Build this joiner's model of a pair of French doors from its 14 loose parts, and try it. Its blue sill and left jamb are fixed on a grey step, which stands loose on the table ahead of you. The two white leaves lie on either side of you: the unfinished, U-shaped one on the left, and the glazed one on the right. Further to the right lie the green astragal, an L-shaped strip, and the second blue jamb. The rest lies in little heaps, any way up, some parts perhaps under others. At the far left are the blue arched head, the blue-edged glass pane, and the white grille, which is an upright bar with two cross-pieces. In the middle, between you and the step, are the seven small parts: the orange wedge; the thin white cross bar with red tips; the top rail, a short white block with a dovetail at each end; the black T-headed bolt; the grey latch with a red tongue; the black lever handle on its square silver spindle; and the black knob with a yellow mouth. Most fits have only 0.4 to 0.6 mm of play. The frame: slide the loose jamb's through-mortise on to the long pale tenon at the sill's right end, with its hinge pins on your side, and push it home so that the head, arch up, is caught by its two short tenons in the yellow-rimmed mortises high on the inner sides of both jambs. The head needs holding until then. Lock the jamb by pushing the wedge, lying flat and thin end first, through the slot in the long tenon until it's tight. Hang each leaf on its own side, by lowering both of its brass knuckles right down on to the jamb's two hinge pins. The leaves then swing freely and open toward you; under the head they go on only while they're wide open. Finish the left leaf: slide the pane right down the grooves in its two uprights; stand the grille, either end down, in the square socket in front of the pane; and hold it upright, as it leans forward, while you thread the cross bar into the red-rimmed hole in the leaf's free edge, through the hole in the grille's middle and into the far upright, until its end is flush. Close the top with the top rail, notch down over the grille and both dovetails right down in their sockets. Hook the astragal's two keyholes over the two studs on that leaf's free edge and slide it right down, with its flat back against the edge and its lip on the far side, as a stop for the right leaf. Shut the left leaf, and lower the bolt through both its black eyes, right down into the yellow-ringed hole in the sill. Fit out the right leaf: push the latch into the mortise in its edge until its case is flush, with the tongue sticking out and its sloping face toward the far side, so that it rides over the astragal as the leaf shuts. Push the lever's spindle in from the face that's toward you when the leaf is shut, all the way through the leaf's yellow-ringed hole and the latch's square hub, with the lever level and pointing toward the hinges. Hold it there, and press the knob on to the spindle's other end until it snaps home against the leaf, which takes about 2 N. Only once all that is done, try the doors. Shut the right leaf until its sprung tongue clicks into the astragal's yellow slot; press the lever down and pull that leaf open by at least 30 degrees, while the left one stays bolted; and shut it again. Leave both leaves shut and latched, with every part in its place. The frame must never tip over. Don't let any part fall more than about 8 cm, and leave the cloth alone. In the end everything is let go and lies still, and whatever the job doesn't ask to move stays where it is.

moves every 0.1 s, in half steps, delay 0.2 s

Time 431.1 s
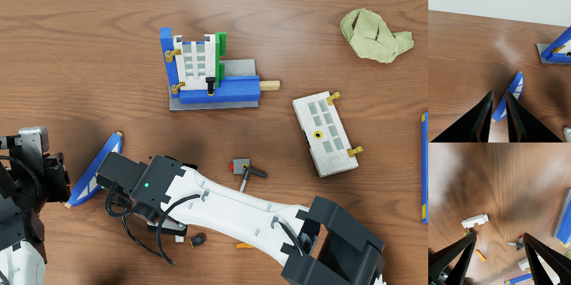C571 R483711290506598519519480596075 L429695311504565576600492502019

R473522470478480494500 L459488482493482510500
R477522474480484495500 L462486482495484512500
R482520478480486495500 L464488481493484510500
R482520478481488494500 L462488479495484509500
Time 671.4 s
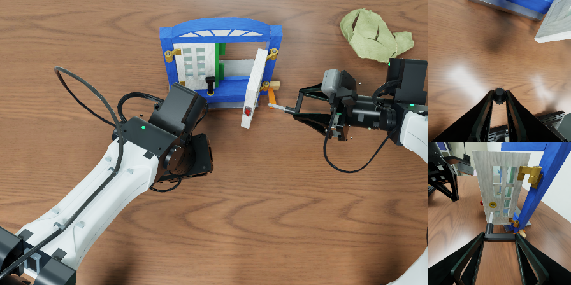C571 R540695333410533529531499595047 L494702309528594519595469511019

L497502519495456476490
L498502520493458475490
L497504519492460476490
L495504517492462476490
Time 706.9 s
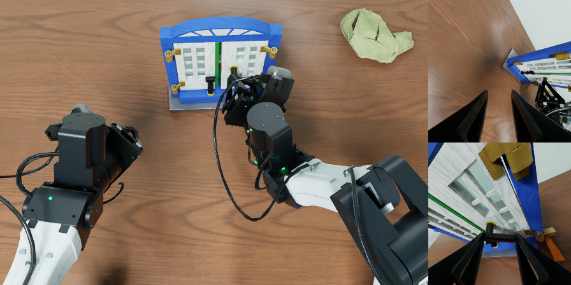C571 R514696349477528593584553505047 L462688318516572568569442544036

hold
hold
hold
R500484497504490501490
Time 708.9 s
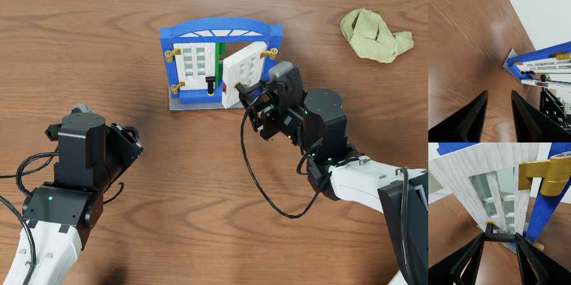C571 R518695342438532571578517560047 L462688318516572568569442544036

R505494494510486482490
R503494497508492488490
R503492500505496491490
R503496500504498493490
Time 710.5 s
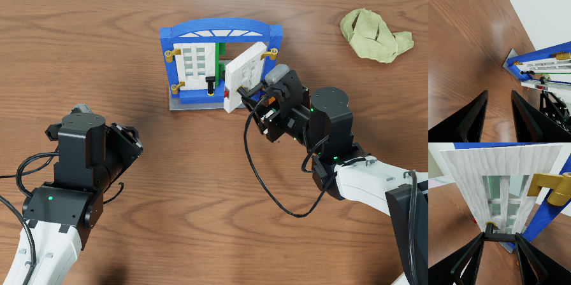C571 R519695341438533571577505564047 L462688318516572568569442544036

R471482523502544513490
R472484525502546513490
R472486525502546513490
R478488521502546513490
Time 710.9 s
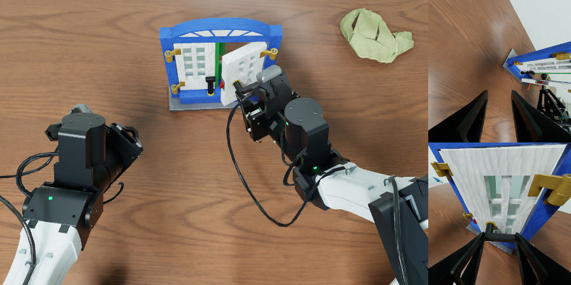C571 R517695343456533584589504545047 L462688318516572568569442544036

R484492518501544511490
R488494516501540511490
R492496515502538510490
R496498513502534507490
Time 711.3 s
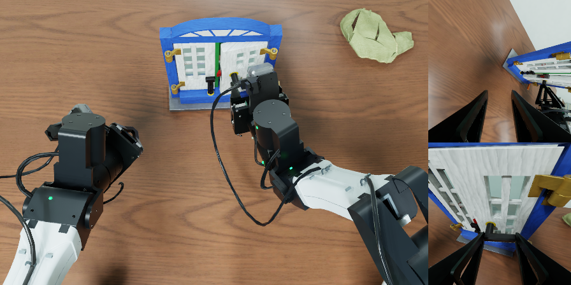C571 R515695347477533591597504523047 L462688318516572568569442544036

R499500510502530507490
R499500510502526507490
R499500510502522507490
R500500508502516507490
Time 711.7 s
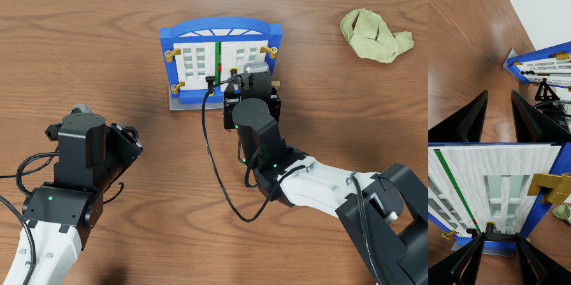C571 R515695348490534594600504509047 L462688318516572568569442544036

R499500507505512507490
R499500504503508506490
R499500504503508506490
R496500504503506506490
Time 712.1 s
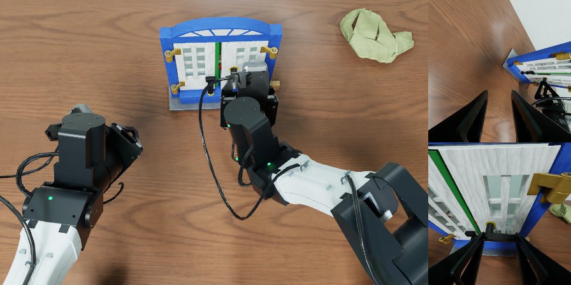C571 R515695349495534594600505504047 L462688318516572568569442544036

R497500503503506506490
hold
hold
hold
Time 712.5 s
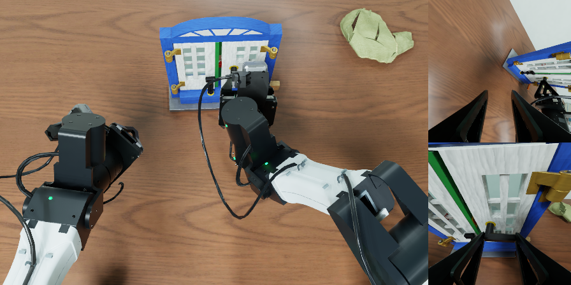C571 R515695349497533594600507501047 L462688318516572568569442544036

hold
hold
hold
R499500501500498500514
R499500501500498500512
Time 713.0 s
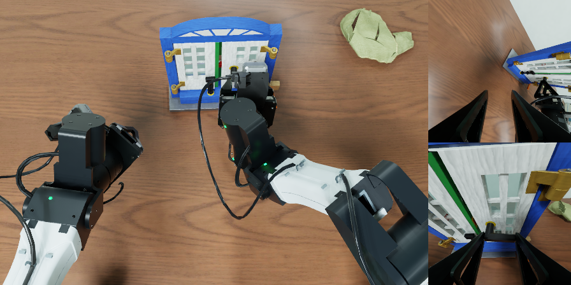C571 R515695349498533594600507500047 L462688318516572568569442544036

R497500500500498500510
R497496500
R497494500
R497494500
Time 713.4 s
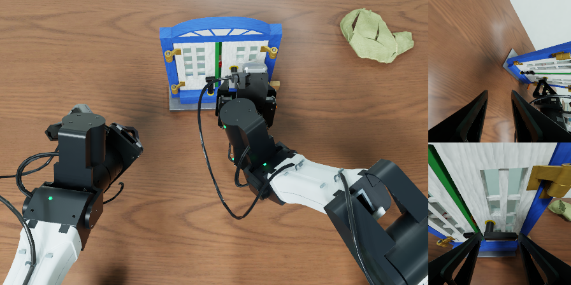C571 R515696349498534594600507500058 L462688318516572568569442544036

R497494500
R497494500
R497494500
R497494500
R497494500
R497494500
R497494500
R500494500
R500494500
R500494500
R500494500
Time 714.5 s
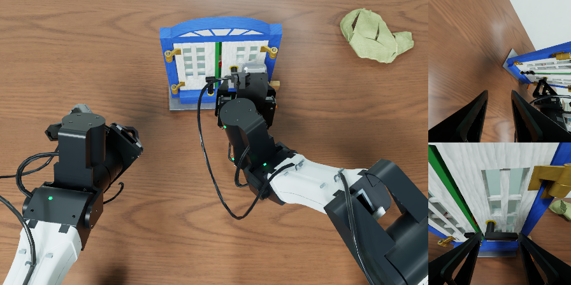C571 R514696349497534594600507501058 L462688318516572568569442544036

R500494500
R500494500
R500494500
R500496500
R501496501
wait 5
R506494478
R509488457
R508486434
R503498422
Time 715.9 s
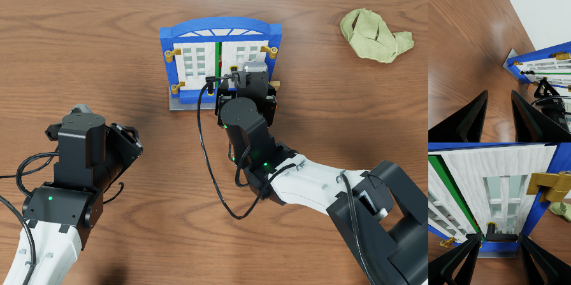C571 R514693348497532595600508501058 L462688318516572568569442544036

R502508421494502495500
R508512429493506496500
R514514440493508496500
R516514450494508497500
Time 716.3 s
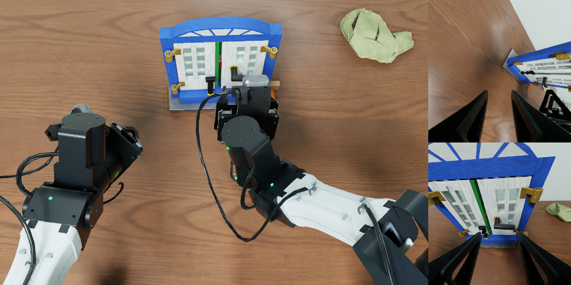C571 R513687338494531595600509504058 L462688318516572568569442544036

R517520464496508496500
R517524467496506496500
R515528468494506495500
R515526468494506495500
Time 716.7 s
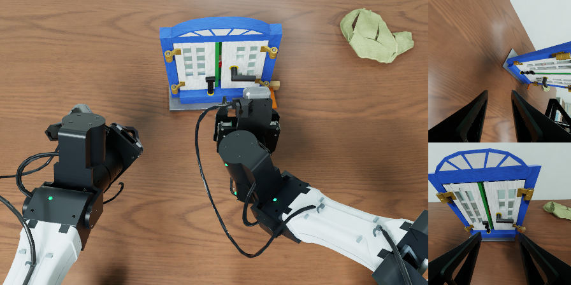C571 R513685332494530595600509503058 L462688318516572568569442544036

R514522470494506495500
R515524468494506495500
R515524468494504495500
R514526472494504495500
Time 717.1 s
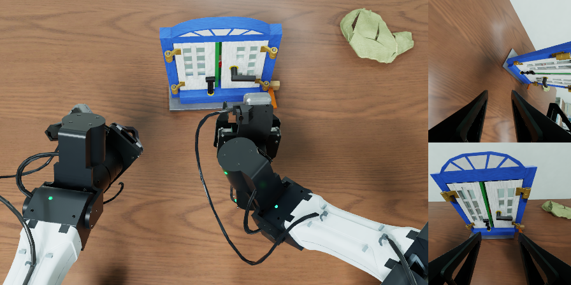C571 R513684329495531595600509503058 L462688318516572568569442545036

R515528481494504495500
R513530485494506495500
R513534485493504493500
R513532485493504493500
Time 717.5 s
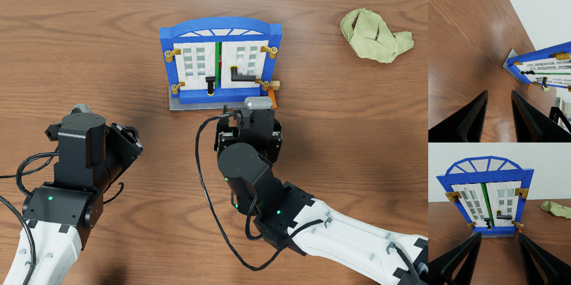C571 R513683327494530595599510503058 L462688318516572568569442545036

R513532485494504495500
R509524490496504496500
R507516495
R504510498
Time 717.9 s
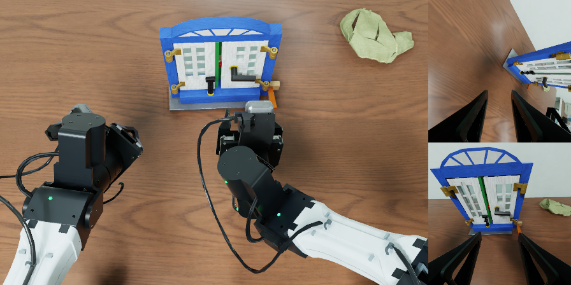C571 R514685326496532595600508502058 L462688318516572568569442545036

R501510499
R501508499
R500508500
R500506500
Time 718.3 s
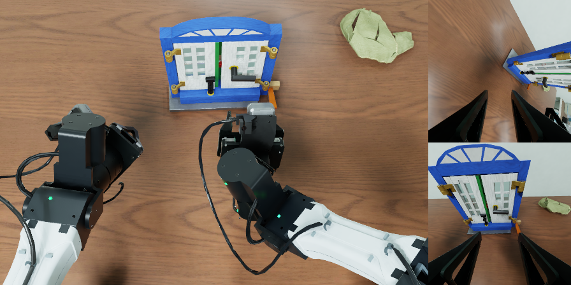C571 R515686326497533595600508500058 L462688318516572568569442545036

R500506500
R500506500
R500506500
R500504500
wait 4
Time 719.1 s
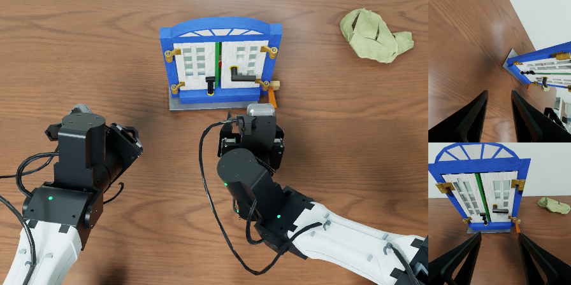C571 R515687326497533594600507500058 L462688318516572568569442545036

hold
hold
hold
hold
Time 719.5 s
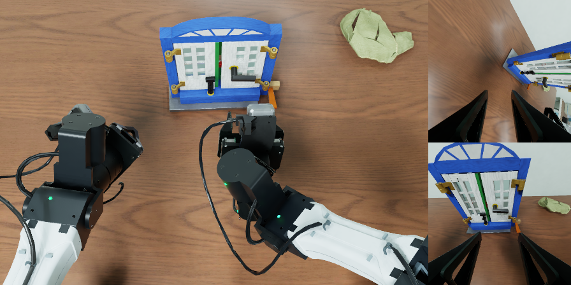C571 R515687326498533594600507500058 L462688318516572568569442545036

hold
hold
hold
hold
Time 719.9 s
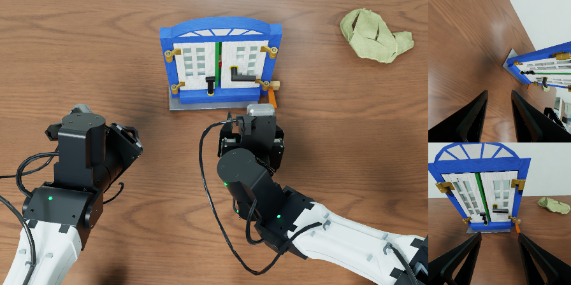C571 R515687326498533594600507500058 L462688318516572568569442545036

hold
hold
hold
hold
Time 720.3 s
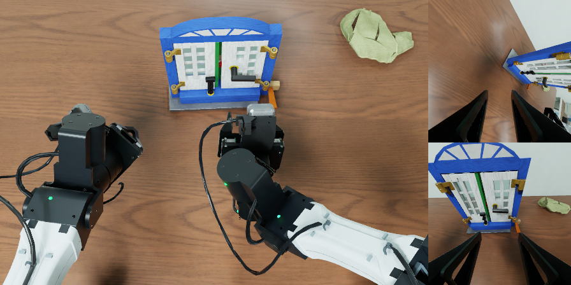C571 R515687326498533594600507500058 L462688318516572568569442545036

done
